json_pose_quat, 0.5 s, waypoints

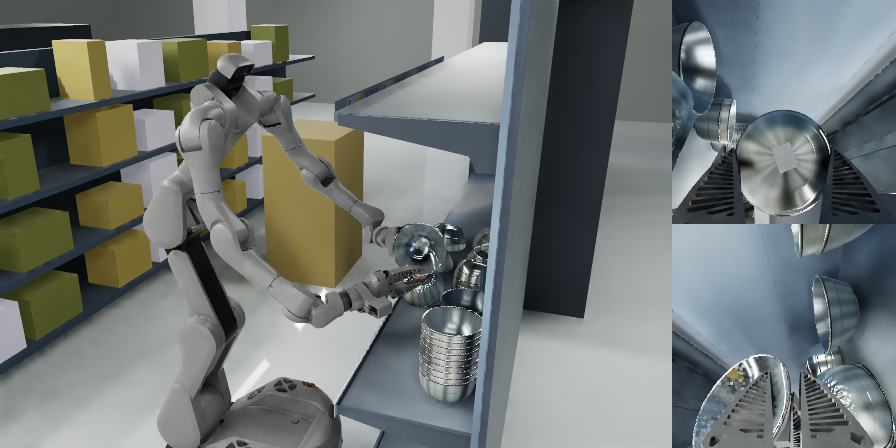R 617 -42 137, 68 73 11, -4 19 -98, 37. L 600 26 197, 60 -77 24, -6 25 97, 118. Base. Camera 944 -1666 898, -32 88 -34, 94 34 0
{"right": {"position": [0.617, -0.042, 0.137], "rotation": [0.713, -0.598, 0.294, -0.218], "gripper": 0.037}, "left": {"position": [0.600, 0.026, 0.197], "rotation": [0.756, 0.573, 0.230, 0.217], "gripper": 0.118}, "base": [0.000, 0.000, 0.000]}

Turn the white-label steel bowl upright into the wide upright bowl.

{"right": {"position": [0.616, -0.035, 0.134], "rotation": [0.713, -0.599, 0.294, -0.216], "gripper": 0.000}, "left": {"position": [0.599, 0.026, 0.197], "rotation": [0.757, 0.573, 0.229, 0.216], "gripper": 0.101}}
